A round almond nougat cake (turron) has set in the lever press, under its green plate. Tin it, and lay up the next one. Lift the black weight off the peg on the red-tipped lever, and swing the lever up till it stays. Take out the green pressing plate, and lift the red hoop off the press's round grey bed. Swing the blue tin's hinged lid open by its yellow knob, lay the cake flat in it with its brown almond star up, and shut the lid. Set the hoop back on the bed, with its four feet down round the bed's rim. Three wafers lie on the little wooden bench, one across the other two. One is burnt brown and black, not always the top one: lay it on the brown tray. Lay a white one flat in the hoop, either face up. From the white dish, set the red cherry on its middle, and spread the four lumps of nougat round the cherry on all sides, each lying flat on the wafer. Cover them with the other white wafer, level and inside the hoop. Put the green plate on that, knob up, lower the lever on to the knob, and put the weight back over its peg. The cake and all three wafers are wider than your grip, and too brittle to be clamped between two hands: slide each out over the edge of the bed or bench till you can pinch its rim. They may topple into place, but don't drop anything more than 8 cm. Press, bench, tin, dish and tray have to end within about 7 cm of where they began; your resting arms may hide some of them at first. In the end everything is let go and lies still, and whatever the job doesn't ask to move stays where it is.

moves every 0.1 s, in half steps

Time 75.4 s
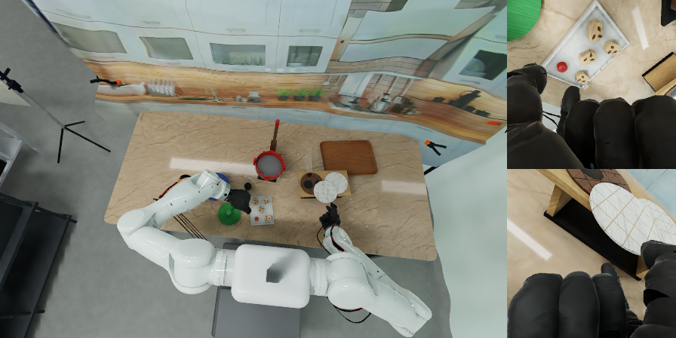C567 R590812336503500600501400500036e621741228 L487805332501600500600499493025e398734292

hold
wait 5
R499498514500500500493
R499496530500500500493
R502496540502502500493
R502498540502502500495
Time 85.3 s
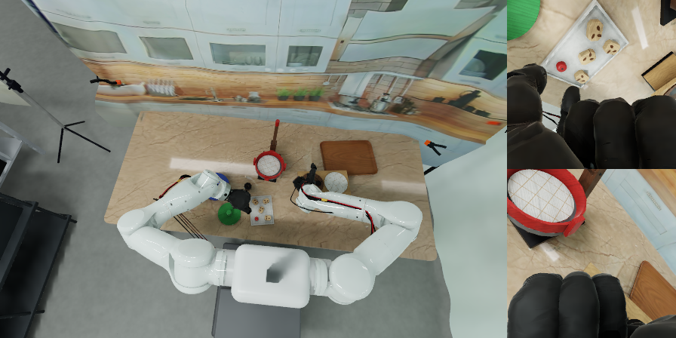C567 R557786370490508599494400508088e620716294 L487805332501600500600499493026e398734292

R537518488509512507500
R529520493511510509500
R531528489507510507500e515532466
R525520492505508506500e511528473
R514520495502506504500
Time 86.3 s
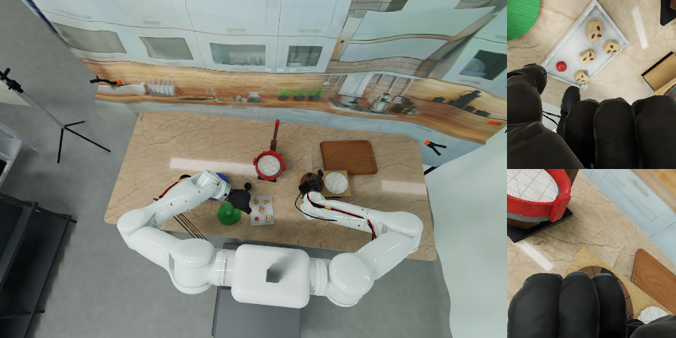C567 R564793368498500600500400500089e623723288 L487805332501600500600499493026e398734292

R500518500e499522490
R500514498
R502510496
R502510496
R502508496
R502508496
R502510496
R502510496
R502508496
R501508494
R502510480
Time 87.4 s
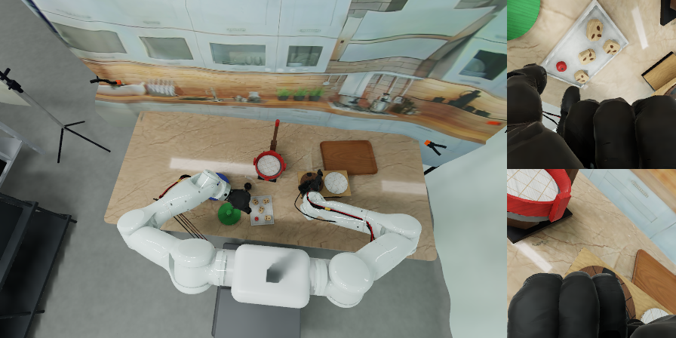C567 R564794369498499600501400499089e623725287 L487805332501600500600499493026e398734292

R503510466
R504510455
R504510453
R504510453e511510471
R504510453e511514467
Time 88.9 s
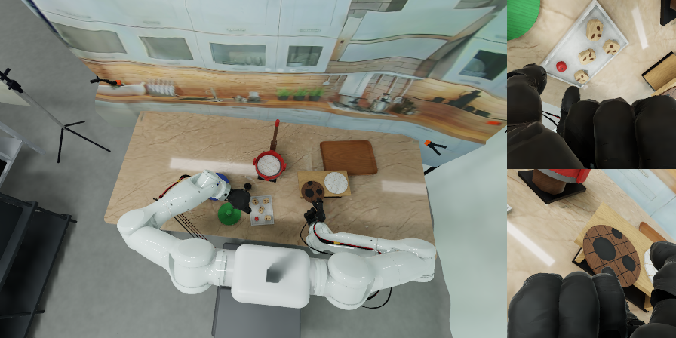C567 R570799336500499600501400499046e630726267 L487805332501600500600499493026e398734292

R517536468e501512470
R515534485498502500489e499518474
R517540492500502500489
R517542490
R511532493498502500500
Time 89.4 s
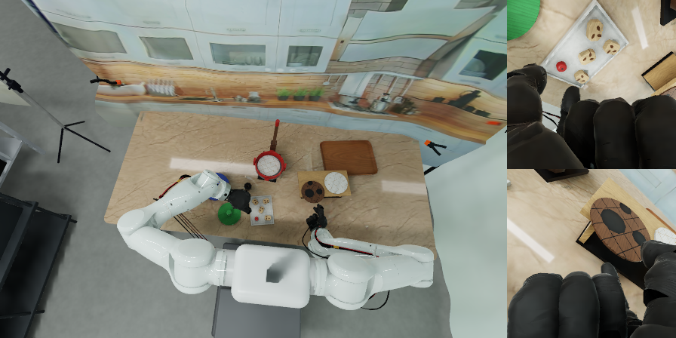C567 R573808332502500600500400500036e630730263 L487805332501600500600499493026e398734292

R508528495
R506518497e496514484
R505510506e496516484
R505512506
R505512510
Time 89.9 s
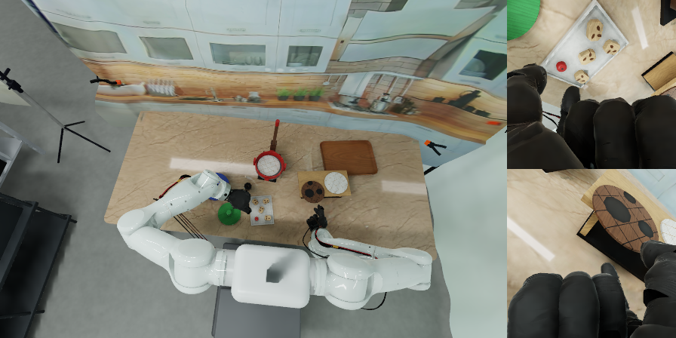C567 R575811333502501600501400500036e629732261 L487805332501600500600499493026e398734292

R501510512
R501508512
R501506510
R499502506e497512490
Re497510488
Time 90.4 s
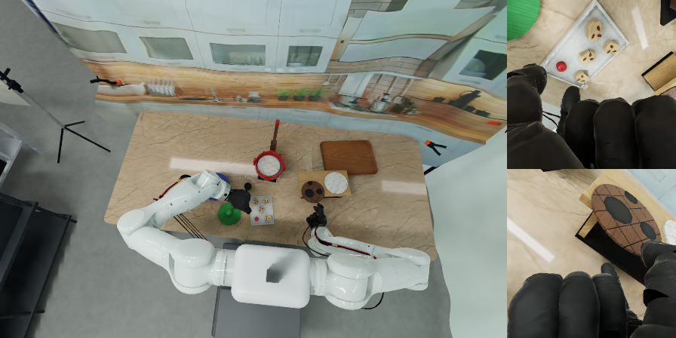C567 R575813335502500600501400500036e629734261 L487805332501600500600499493026e398734292

hold
hold
hold
hold
hold
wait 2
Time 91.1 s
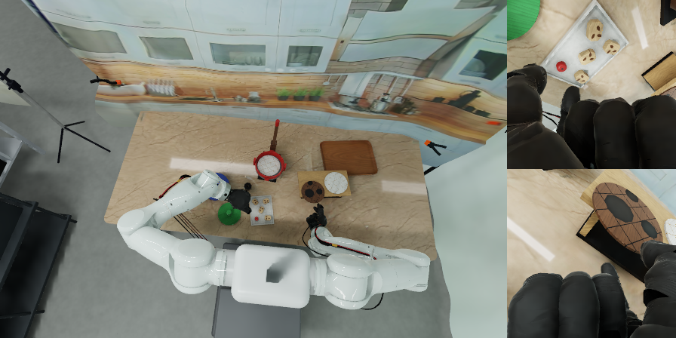C567 R575813335502501600501400500036e628734260 L487805332501600500600499493026e398734292

R500498516500502500493
R499498532502502500493
R500496544502500500493
R502498544
R501496536
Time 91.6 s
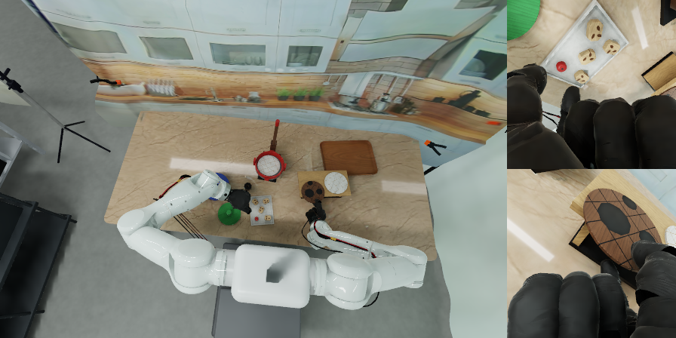C567 R575813342502501600501400501025e627736263 L487805332501600500600499493026e398734292

R500496524e494512497
R501498512502500500476e497510490
R502502502500502500476
hold
hold
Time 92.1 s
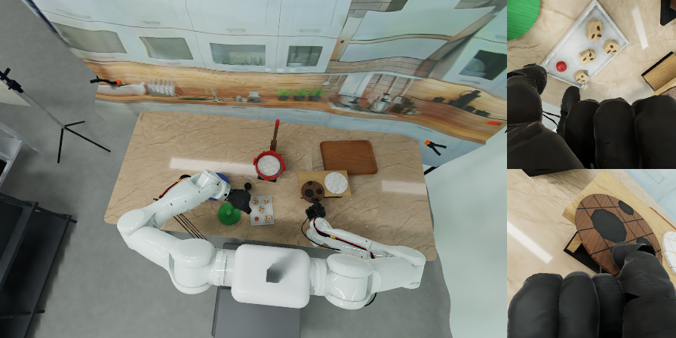C567 R575813345503500600500400500000e627737262 L487805332501600500600499493026e398734292

hold
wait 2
R502484496
R501470492
R499460494
R500462496
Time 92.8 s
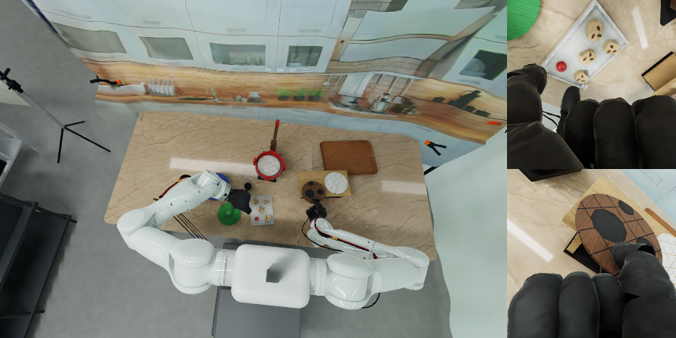C567 R575808343503501600500400501000e628735262 L487805332501600500600499493026e398734292

R502474500
R502488504
R502494504
R500496504
R500496504
R500496504
hold
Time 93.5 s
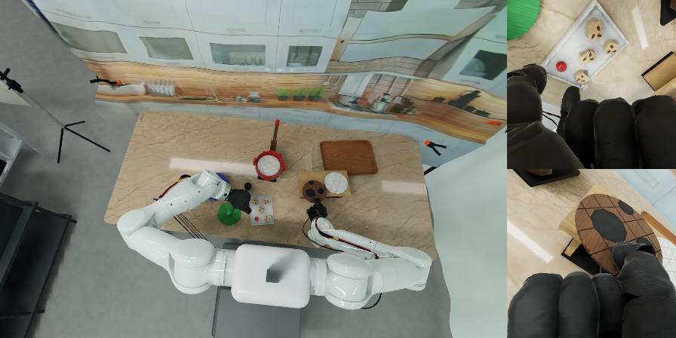C567 R575806343503500600500400500000e629733261 L487805332501600500600499493026e398734292

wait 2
R506478503
R513458507498500498500
R535438525495500494500
R554428541493502491500
R563436550495502488500
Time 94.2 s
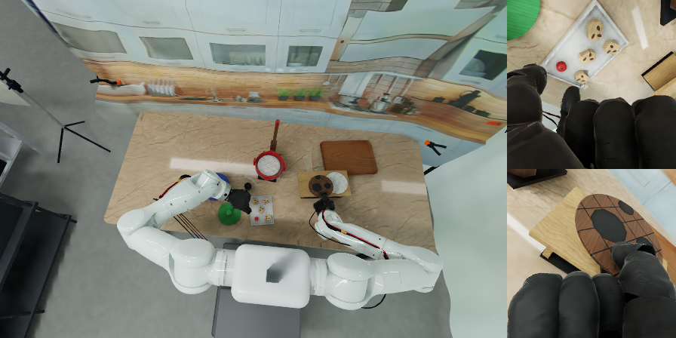C567 R581796347504506600497400506000e632726260 L487805332501600500600499493026e398734292

R557450547497502490500
R558460543495502490500
R537476527
R539478528499502494500
R547484534493502495500
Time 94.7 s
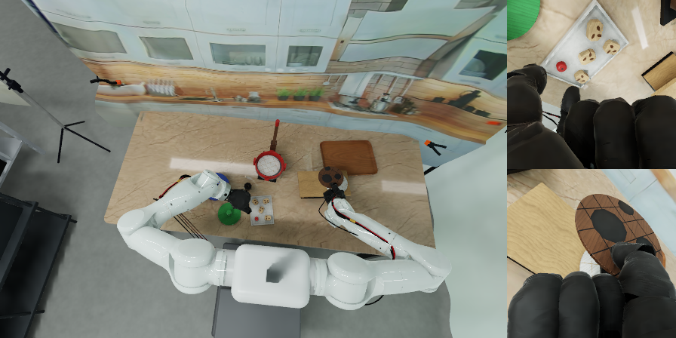C567 R593788356505510599490401511000e633721260 L487805332501600500600499493026e398734292

R563474546495502492500
R539482530497502494500
R539488528497502494500
R548492536493502495500
R561486546495504492500
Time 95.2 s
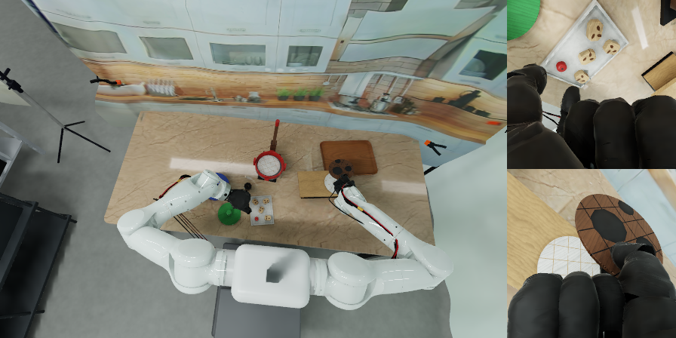C567 R604785364507514599485402515000e633719261 L487805332501600500600499493026e398734292

R535490531
R535498529495500494500
R546506538493500493500
R559502549495504492500e490522523
R533500529e493518513
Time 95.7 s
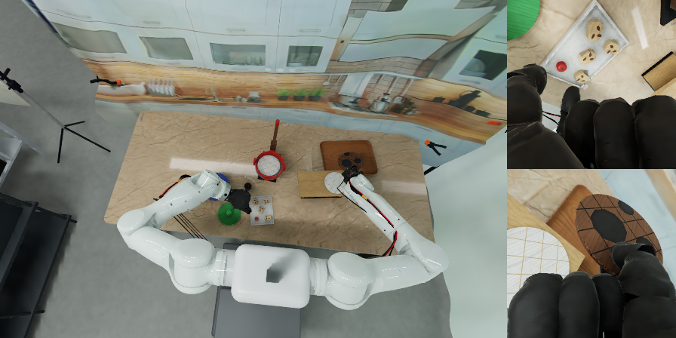C567 R617784374509518598479404519000e632722266 L487805332501600500600499493026e398734292

R533512527496502496500
R544522536491500495500
R555522547493502493500
R531510529
R525522526496502496500
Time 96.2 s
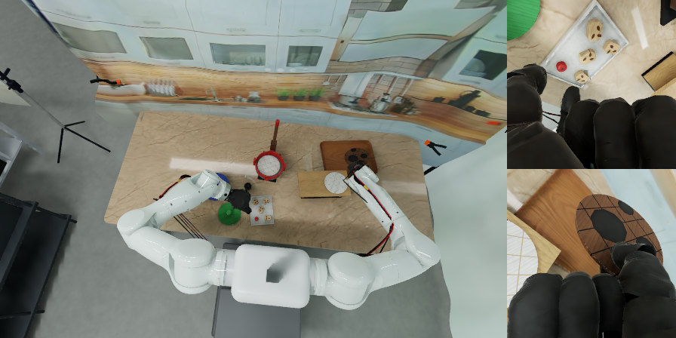C567 R627787382511522597475406524000e629726272 L487805332501600500600499493026e398734292

R534538535493500495500
R540546542491502493500
R524528524494502497500
R514534523496500496500
R521552528493500495500
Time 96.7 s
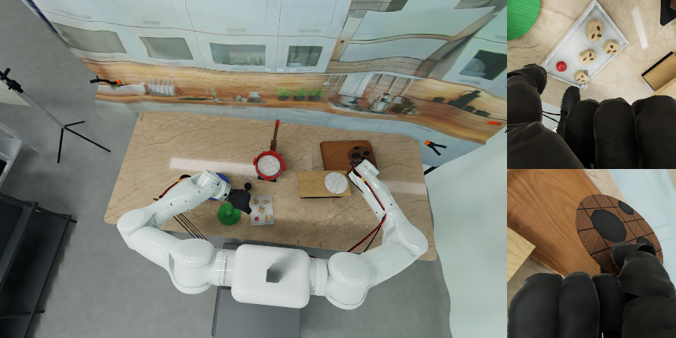C567 R635796390513526596470409529000e624730280 L487805332501600500600499493026e398734292

R523566530491502493500
R519568526493502493500
R510566521493500495500
R506560516493500495500
R503544512494502497500e464526526
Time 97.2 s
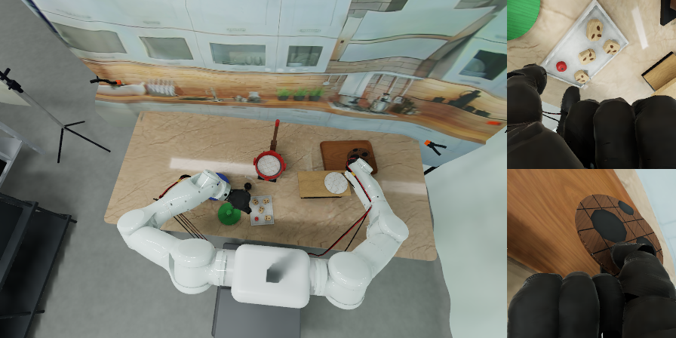C567 R639811396516530594465413534000e615737290 L487805332501600500600499493026e398734292

R499536508e470524519
R497534506
R498530502
R498524502
R498518500
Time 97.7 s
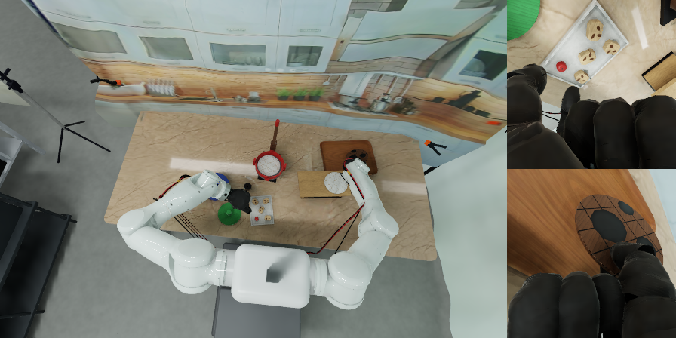C567 R639817398517531593465413535000e610740294 L487805332501600500600499493026e398734292

R498516500
R498516502
R498518502
R496518502
R498514500
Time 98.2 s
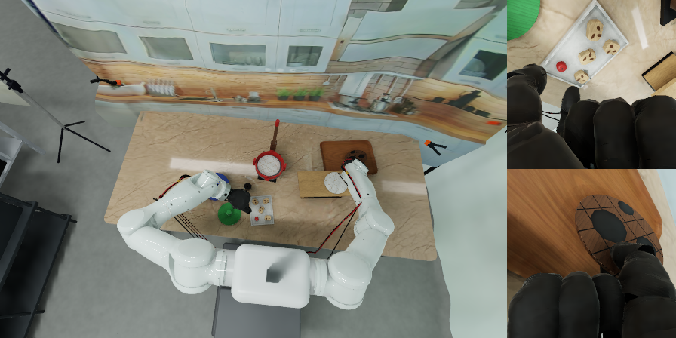C567 R639820398517531593465413535000e607741295 L487805332501600500600499493026e398734292

R498508500
R498504500
R496502500
hold
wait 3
R498502500500498500518 L514514495
